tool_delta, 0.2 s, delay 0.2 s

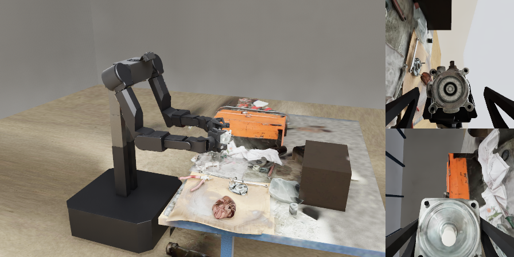R 168 670 1691, 77 1 64, -2 100 0, 75. L 171 667 1761, 50 1 -86, 1 -100 0, 88. Camera 855, 0 34 94, 100 0 0

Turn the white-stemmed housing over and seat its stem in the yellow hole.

R502496501501500499460 L496497517500499499501
